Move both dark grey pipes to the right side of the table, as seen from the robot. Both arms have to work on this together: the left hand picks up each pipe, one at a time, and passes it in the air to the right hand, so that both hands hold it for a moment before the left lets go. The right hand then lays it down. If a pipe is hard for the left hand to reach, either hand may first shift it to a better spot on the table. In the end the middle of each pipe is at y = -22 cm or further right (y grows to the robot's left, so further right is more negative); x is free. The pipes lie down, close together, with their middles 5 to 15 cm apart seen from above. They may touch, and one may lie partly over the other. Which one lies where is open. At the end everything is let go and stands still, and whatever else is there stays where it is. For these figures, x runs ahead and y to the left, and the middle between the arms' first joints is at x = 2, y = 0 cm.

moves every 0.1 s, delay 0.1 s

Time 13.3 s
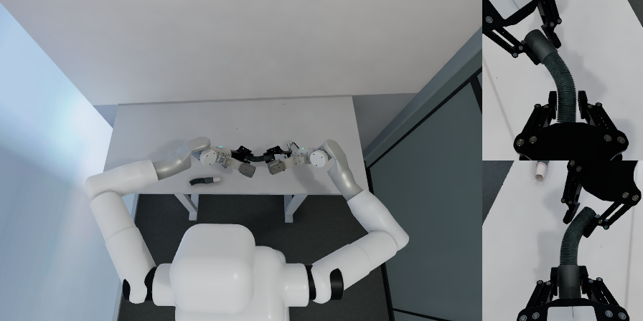C567 R524763363432568528472441576028e609717276 L507764364563574523461556427034e398694310

hold
hold
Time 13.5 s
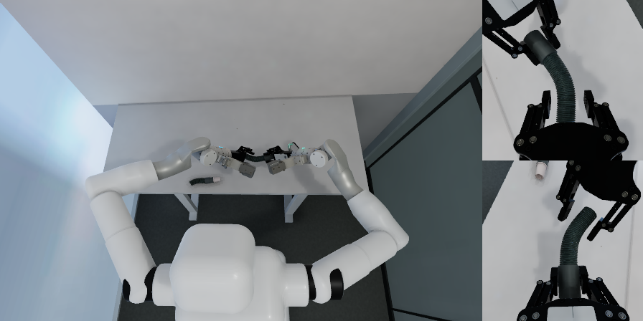C567 R524763363432568528472441576028e609717276 L507764363563574523461556427044e398694310

hold
hold
R513502498499501501490 L491493493500500500515
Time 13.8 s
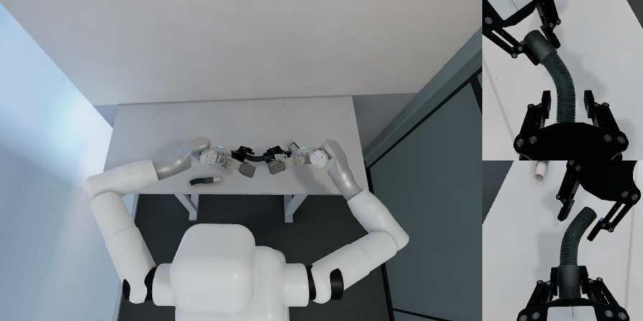C567 R524763363432568528472441576028e609717276 L507764364563574523461556427044e398694310

R527505496498503501490 L483486485500499500515
R535508497494509502490 L476490484495494497509
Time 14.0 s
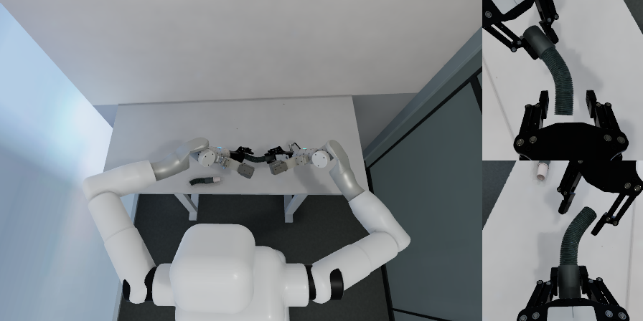C567 R527763362431567527473441576028e610716275 L505762362562575523461556427053e396694308

R532507496490513504490 L474496486491490495500
R531509497489515504490 L468504488489489495500
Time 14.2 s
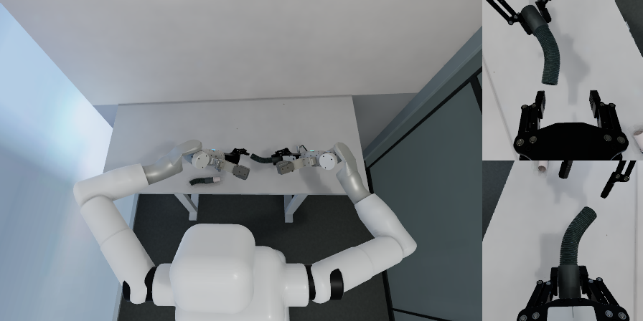C567 R533765361432567529480445581028e613715271 L500760359563574523466553422058e391693305

R530510497489515504490 L467508488489489495500
R519507498493509503490 L477507492493493497500
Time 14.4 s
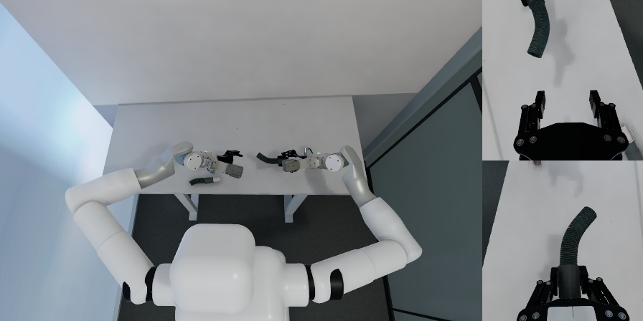C567 R539766360433567530491452587028e614713267 L494761357564574522475548416058e386694300

R517506499494508502490 L478509493494493497500
R519507498492510504490 L473512491492492496500
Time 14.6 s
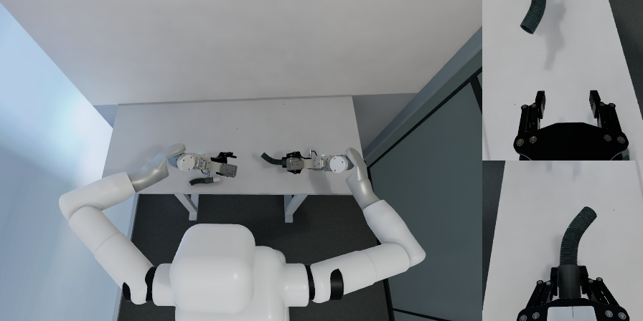C567 R543768359433567531498456590028e615712265 L489762356564574522480544412058e382695297

R519508498493510503490 L474512492493492497500
R519509499493510502490 L474512492493493497500
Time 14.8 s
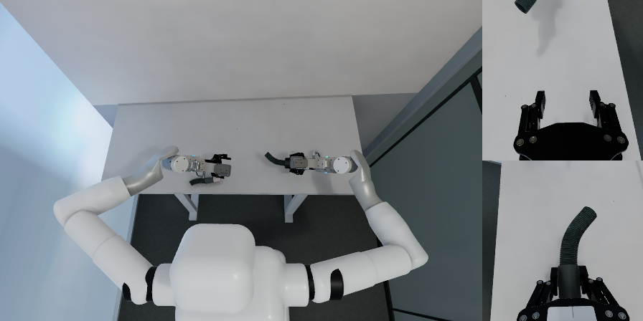C567 R546769359433567532505461592028e616711264 L483765355565573522486540409058e378697293

R519509498492510503490 L471514491492492496500
R518509499493509503490 L471515493492492497500
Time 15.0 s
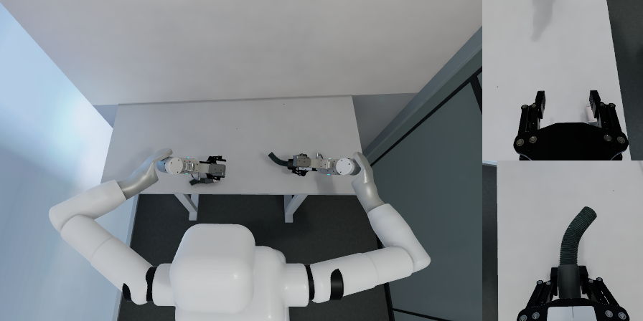C567 R550771358434567533513467593028e617710262 L478767353565573522492535407058e376698289

R517510499493510503490 L471515492492492497500
R518511498492511503490 L469516493492491496500e488510477
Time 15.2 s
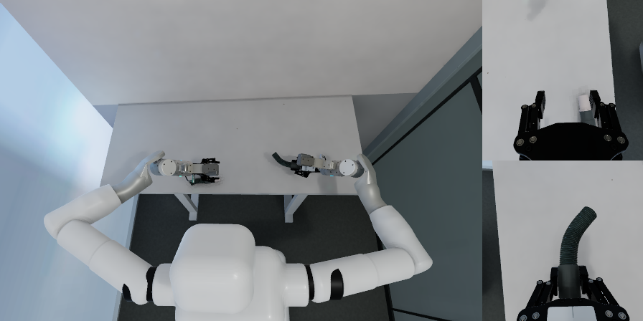C567 R553773358434567534520472594028e617710261 L472769352565573522498530405058e373699285

R516511498492510502490 L471516494492492497500e490509479
R515512499492510503490 L471515494492492497500
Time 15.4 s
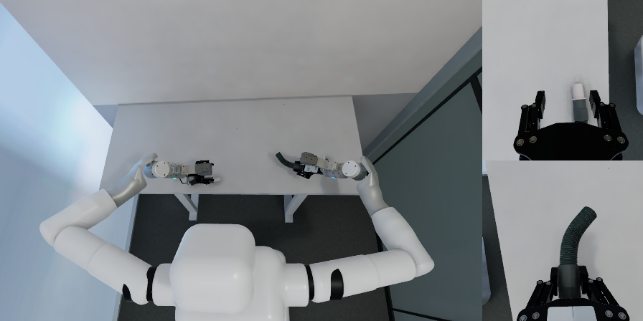C567 R556775357436568535527478594028e617709260 L466772351566572521504525403058e371700281

R516514498491512504490 L469515494491491496500
R514513498493510502490 L474514495493492497500
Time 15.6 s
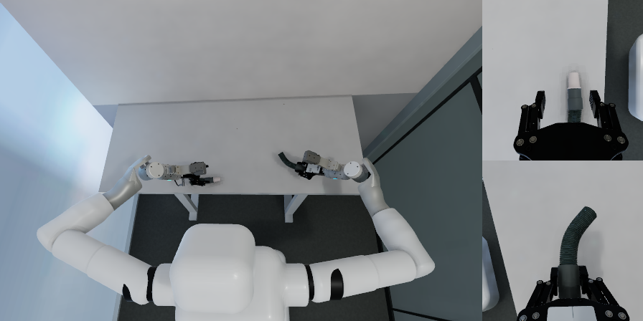C567 R559777357436568536535484592028e618709259 L461775350566572521510519402058e369701277

R512515498492510503490 L474514495492491497500
R512516498491511504490 L474513494491491496500
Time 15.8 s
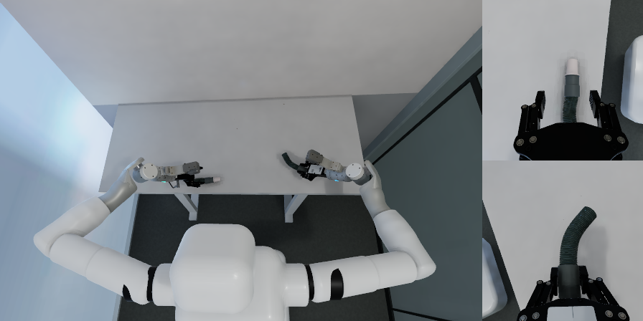C567 R561779357437569537542490590028e618709258 L455777350567572521516513402058e368702274

R510514498493509502490 L478512496493493497500
R505515498496504501490 L487508497496495498500
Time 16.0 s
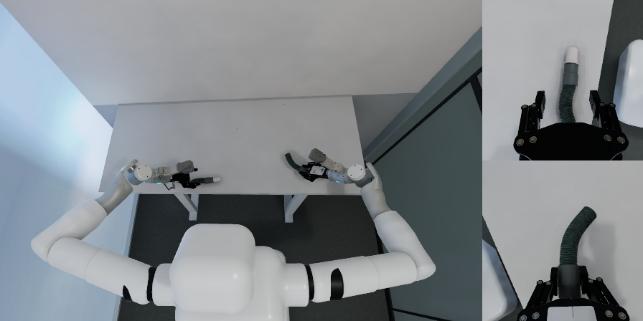C567 R564782356438569538549497587028e618709258 L450780349567571521523507403058e367702272

R504517499 L492505498497496498500
R503517499499501501490 L493504498497497499500
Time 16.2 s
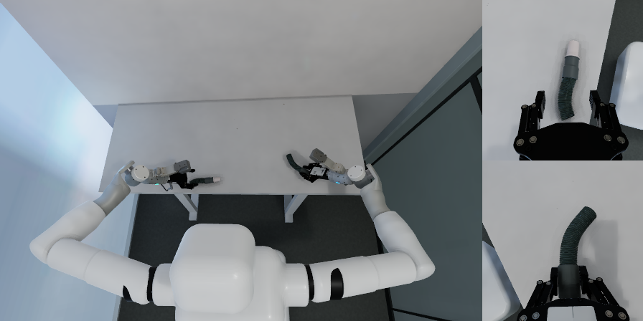C567 R565785356439570538551499586028e617710258 L448781349567571521526504403058e366702271

R503514499 L494504498497498499500
R502511499499502500490 L495503498497498499500
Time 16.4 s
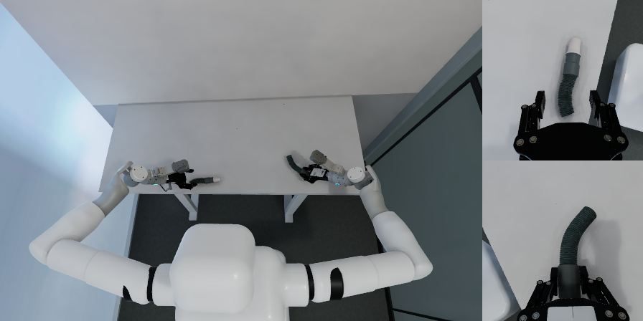C567 R565788356439569538552499586028e617711258 L447781349568571521527503404058e366702270

R502510499 L496503498
R501506499 L498503498
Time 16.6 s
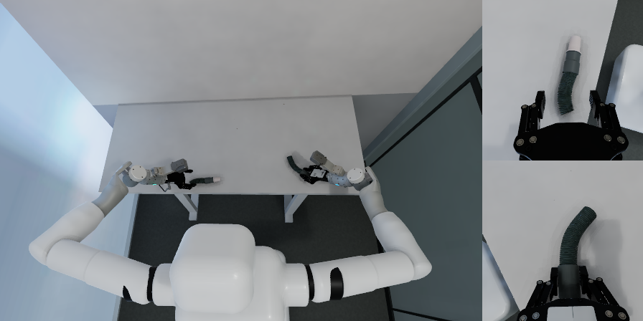C567 R566790356439570538553500585028e617712259 L446781349568570521529501404058e366702270

R500507499 L499502498
R500508500 L499502499
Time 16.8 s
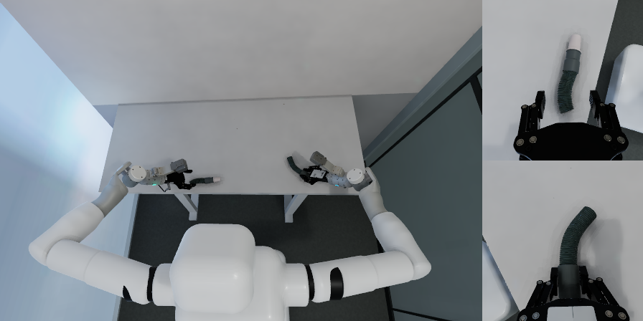C567 R566791356439570538553500585028e617713259 L446782348568571521529501404058e366702270

R500509499
R500506499
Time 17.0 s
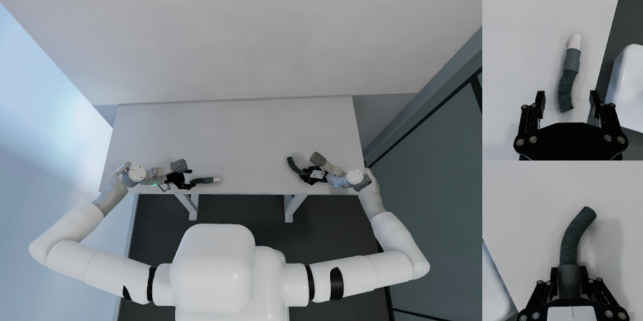C567 R566792356439570538553500585028e616713259 L445782348568571521529501404058e366702270

R500503499500500500521
R500502500500500500521
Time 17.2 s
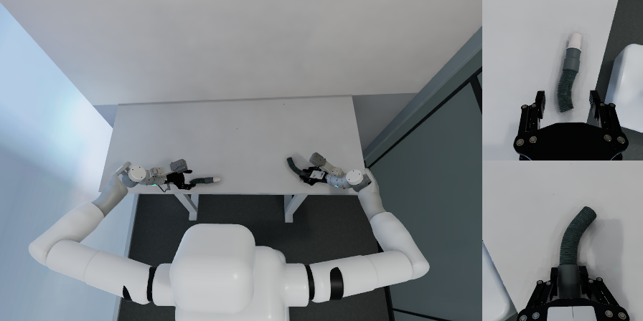C567 R566793356439570538553500585029e616714259 L445782348568571521529500404058e366702270

R500502500500500500516
hold
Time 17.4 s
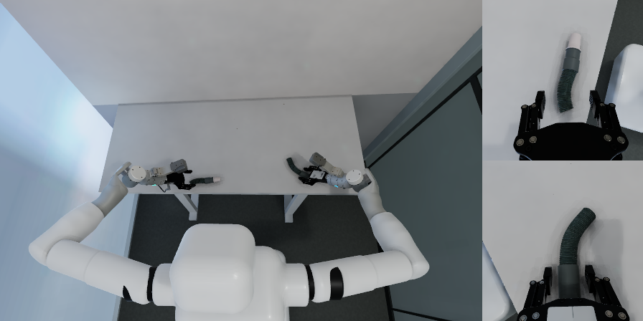C567 R566793356439570538553500585046e616714259 L445782348568571521529500404058e366702270

hold
hold
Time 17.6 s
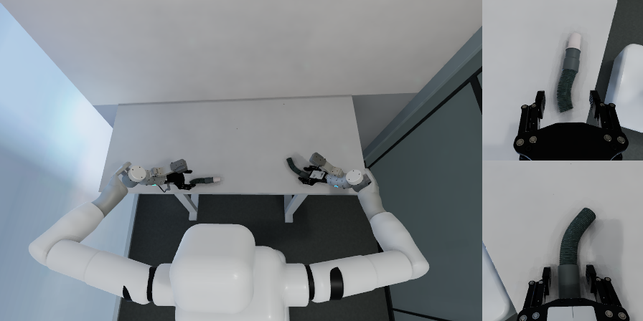C567 R566793356439570538553500585047e616714259 L445782348568571521529500404058e366702270

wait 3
R497486500500500500511 L502506502
R495472499500500500511 L503512504499501500500
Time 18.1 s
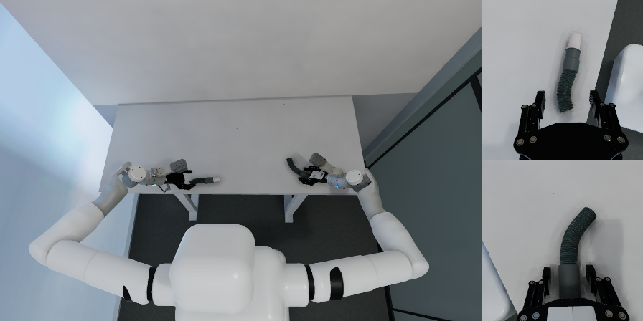C567 R566793355439570538553500585049e616713259 L446782348568571521529500404058e366702270

R487465502503497500507 L503515503
R480467502505495499500 L503513502
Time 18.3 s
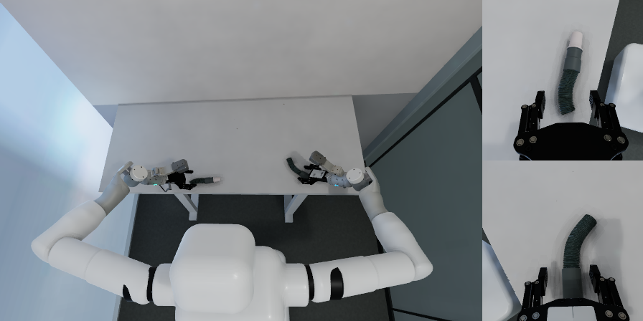C567 R564787355439570538552500585057e617711258 L446785349568571520528500404058e367703272

R480473501504495499500 L502511501
R478477502506494498500 L502509501
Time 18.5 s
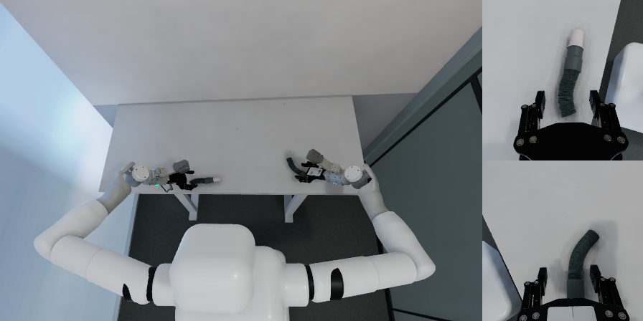C567 R560782356438569537549497587057e618709258 L447788349568571519528500404058e368704274

R472478502507492497500 L502509501
R472479502507492498500 L502509501
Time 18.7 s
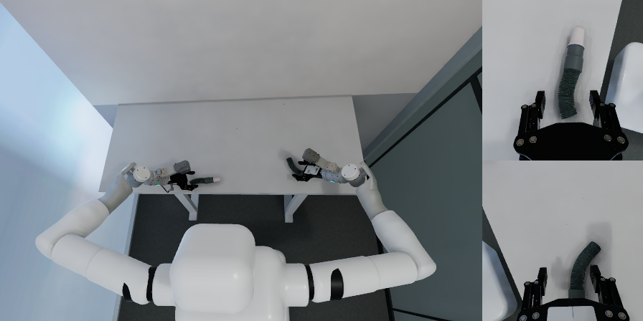C567 R556778356438569537545493589057e618709258 L447789349568571519528499404058e368704275

R469480503507492499500 L502508501500501500492
R467482503507492498500 L502508501500501500491
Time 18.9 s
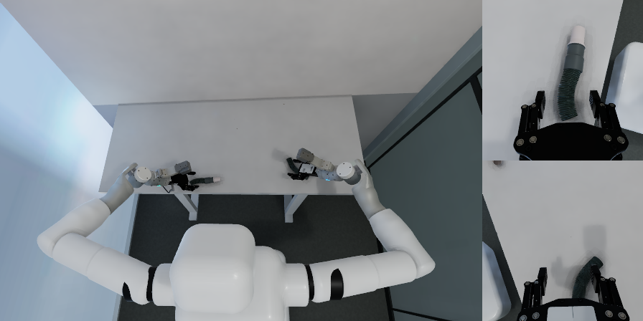C567 R550774356437568537540488591057e617709259 L448791350568571519528499404057e369705276

R468482503507492499500 L501507501500500500494
R469482503507492499500 L501506501500499500491
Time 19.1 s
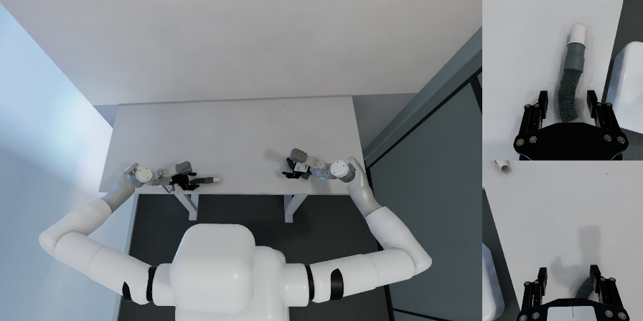C567 R544771357436568536534483592057e617711261 L448792350568571519527499404050e369705276

R467483502507492498500 L501506501501500500492
R468485501506493498500 L502505500500500500495
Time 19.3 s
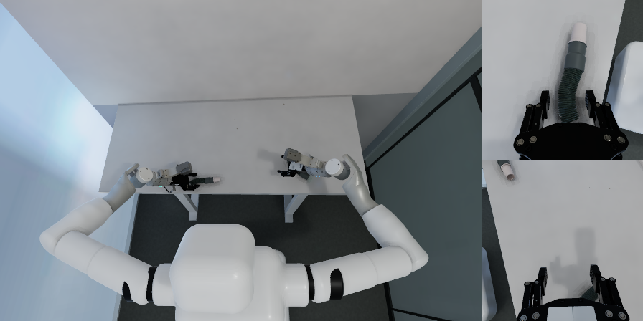C567 R538768358435567536529478593057e616712263 L448794350568571519527500404045e369706277

R468485501507492498500 L501503500500500500467
R469484501507492498500 L500501501500500500468
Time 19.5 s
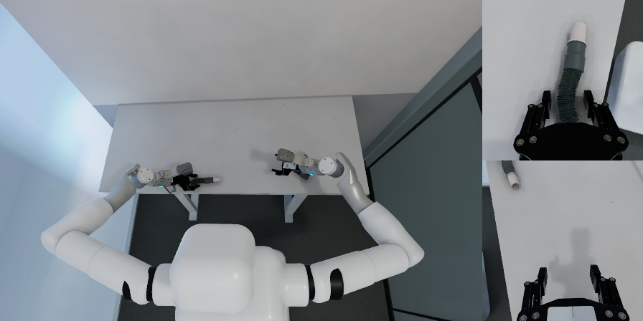C567 R532766359435567536524473593057e614714266 L449794350568570519527500404037e369706277

R471485500506493499500 L499501501500499500480
R481490500504495499500 L499501501500499500486
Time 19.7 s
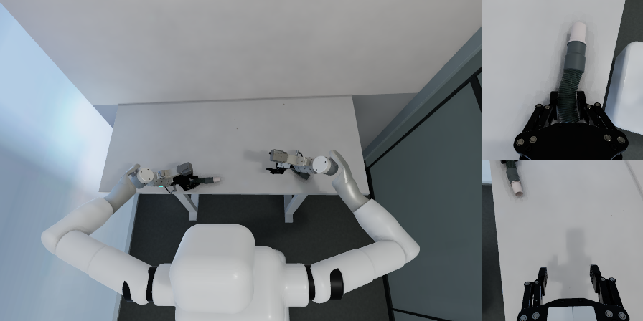C567 R526763359434566536518468593057e613715269 L449795350568570519527500404025e370706277

R485492500503496499500e494507508 L499501500500500501486
R486491501503496499500e494507507 L499501500500500501487
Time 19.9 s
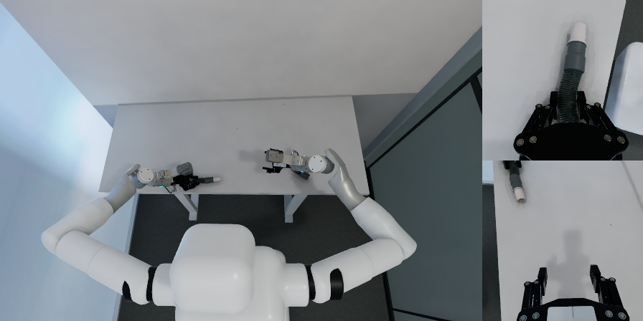C567 R522761359434566535515465593057e612716271 L449795350569570519527500404025e370706277

R486490500503496500500
R489492501503496499500
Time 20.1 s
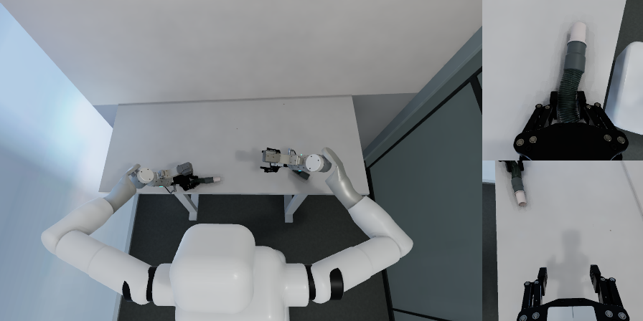C567 R519760360433566535512464592057e611717272 L449795350568570519527500404025e370706277

R491493500503497499500
R494495500
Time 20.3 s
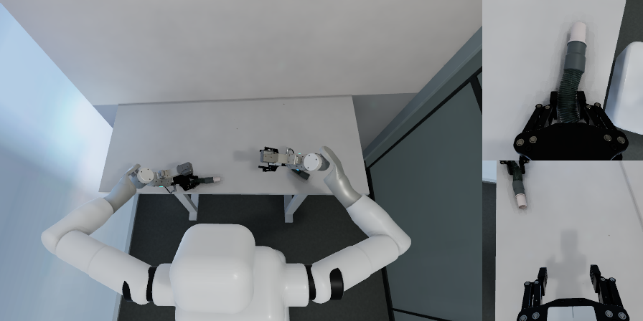C567 R517758360433565534510462592057e610718274 L449795350568570519527500404025e370706277

R495495500501498500500
R494495500502498500500
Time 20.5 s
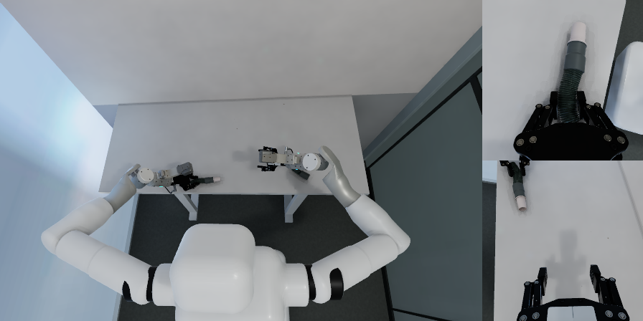C567 R516758360432565534509461592057e610718274 L449795350568570519527500404025e370706277

R494495500502498499500
R494495500502497499500
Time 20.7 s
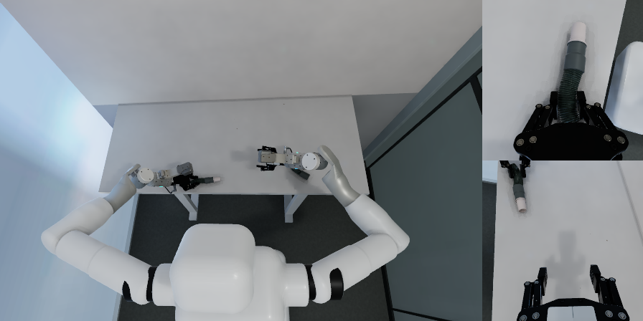C567 R515757360432565534507460591057e609718275 L449795350568571519527500404025e370706277

R496496500
R499498500
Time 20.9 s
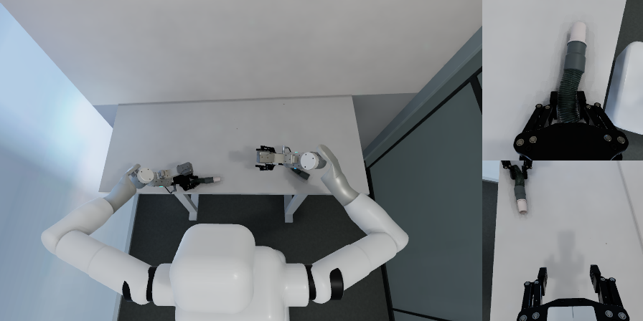C567 R514756360432565534505458591057e609718276 L449795350568571519527500404025e370706277

hold
hold
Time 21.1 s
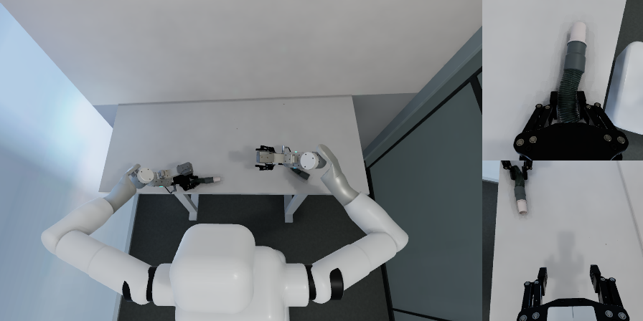C567 R514756360432565534505458591057e609718276 L449795350568571519527500404025e370706277

L504488502501500500490
L509475504503501500490
L523465511508503499490
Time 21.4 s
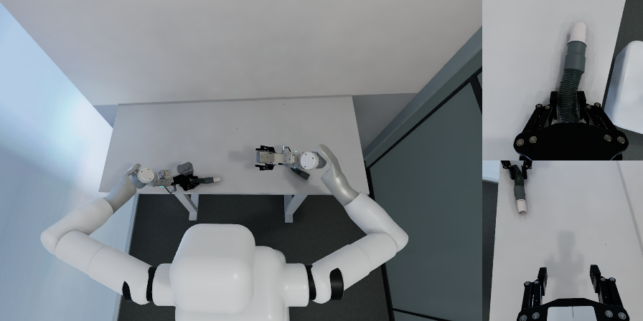C567 R514756360432565534505458591057e609718276 L449793350568571519527500404025e369706277

L533464515512505499490
L536470514511505499490
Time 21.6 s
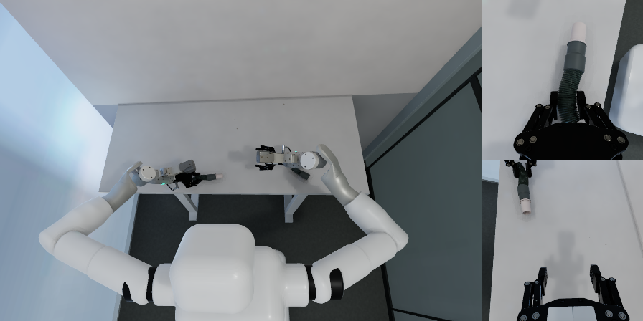C567 R514756360432565534505458591057e609718276 L454786352568570522525506403025e369704277

L534476513509504499490
L529481511508503499490
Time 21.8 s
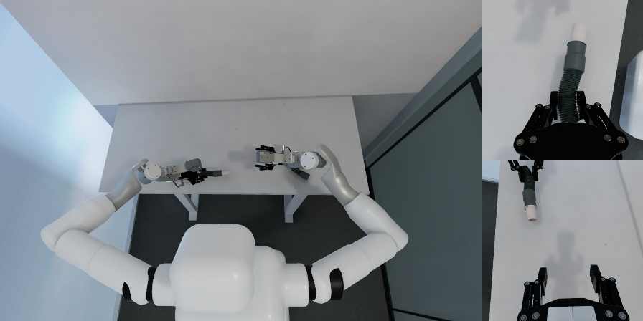C567 R514756360432565534505458591057e609718276 L461781355569568525523513403025e370704279

L530482511507503499490
L532482512507504500490
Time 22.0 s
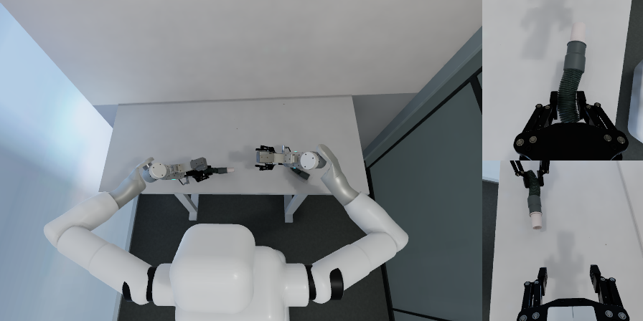C567 R514756360432565534505458591057e609718276 L466778357570566528521518404025e372704282

L531482511507504500490
L531482511508503499490e509506514
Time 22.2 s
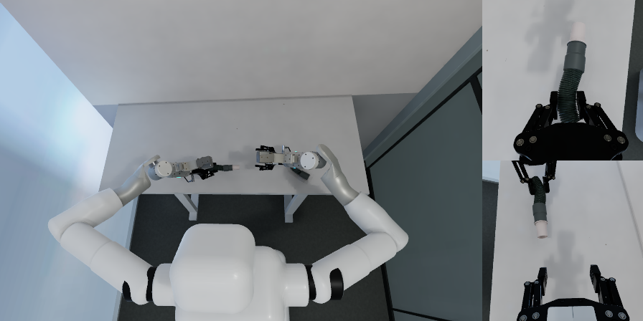C567 R514756360432565534505458591057e609718276 L472775359570565529519522404025e373705285

L531483511508503499490e510507514
L530485509506504499490
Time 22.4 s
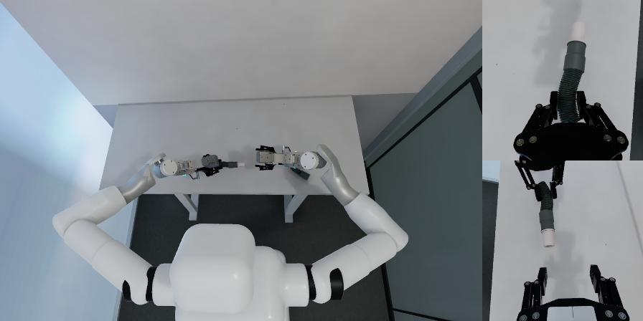C567 R514756360432565534505458591057e609718276 L478772362571563532518528406025e375705288

L519491505503503499490
L514491506504501499490
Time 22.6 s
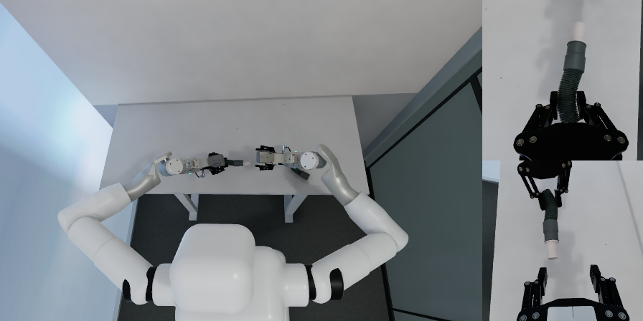C567 R514756360432565534505458591057e609718276 L483770362572562532515531406025e377706290

L514489507505501499490
L516489504504502499490
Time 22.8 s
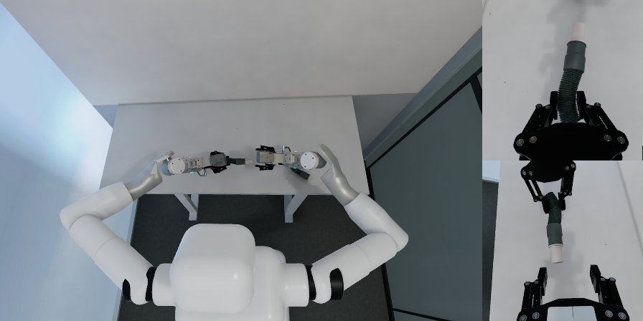C567 R514756360432565534505458591057e609718276 L485769364572561533515533407025e378706292

L513490504503502500490
L510492504503502500490
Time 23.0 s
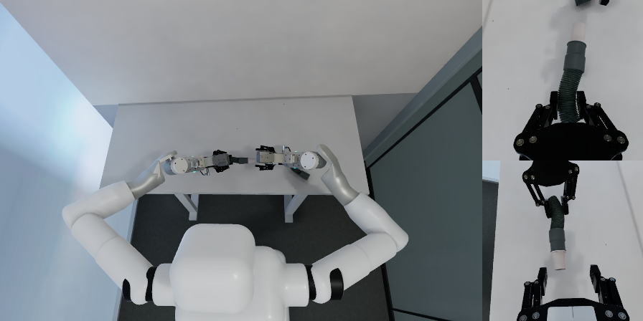C567 R514756360432565534505458591057e609718276 L488768364572560534514535407025e380706293

L512490506504502499490
L514488506505502499490
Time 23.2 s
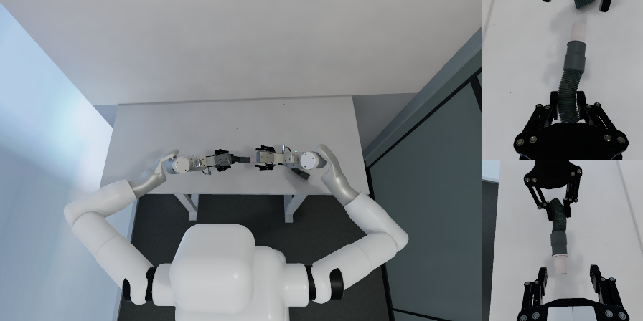C567 R514756360432565534505458591057e609718276 L490767365573560534513537408025e381706294

L510490504504501499490
L505494502
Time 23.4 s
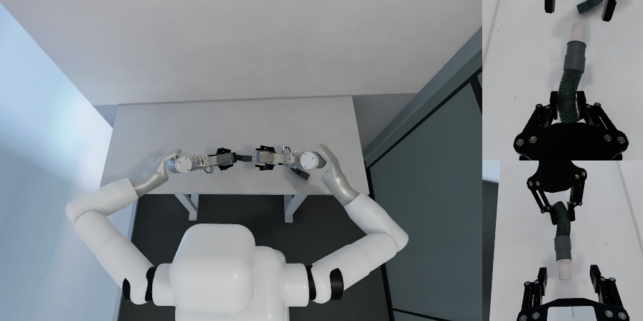C567 R514756360432565534505458591057e609718276 L492765366573558535512540409025e381706295

L502496500
L502497500
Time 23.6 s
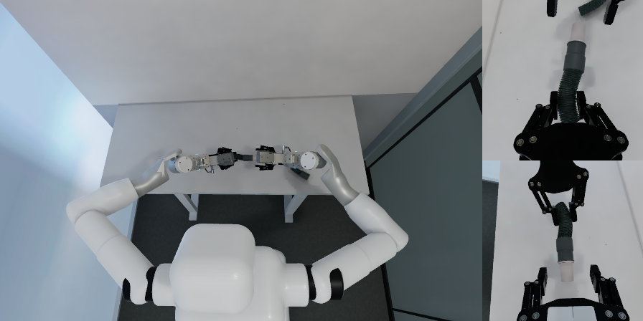C567 R514756360432565534505458591057e609718276 L492765366573558536512540409024e382706295

L502497500
L501497500
L501497500
L501498500
hold
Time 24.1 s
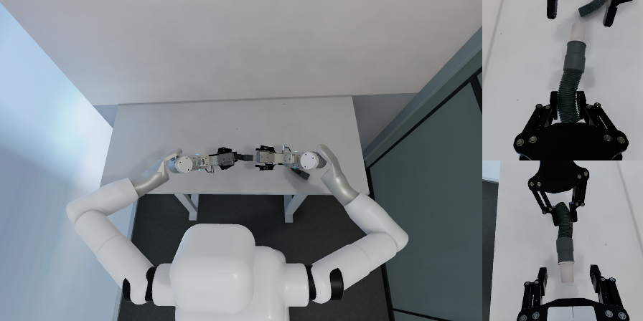C567 R514756360432565534505458591057e609718276 L492764366573558536512540409024e382706295

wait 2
R494504501500500499500
R488509503499499498500
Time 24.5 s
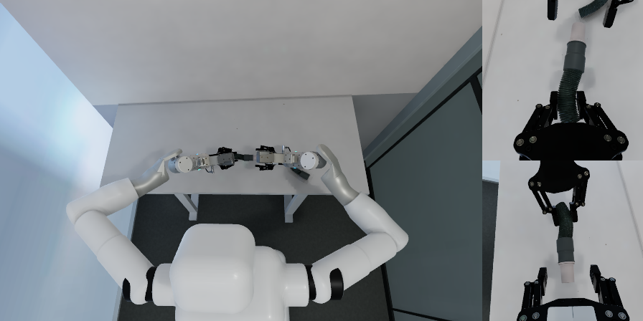C567 R514756360432565534505458591057e609718276 L493764366574558536512541409024e382706295

R489507502
R492506503
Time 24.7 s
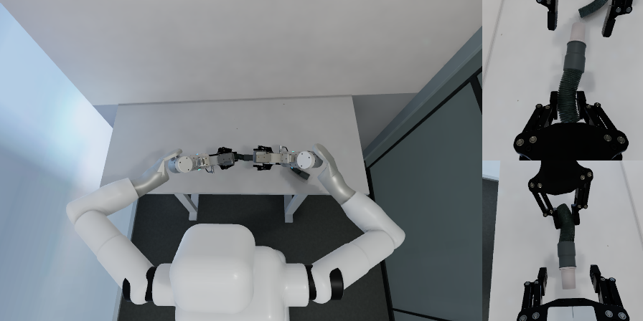C567 R512758361433566533504459591057e607719278 L493764366574558536512541409024e382706295

R492508503500500499500
R493507502
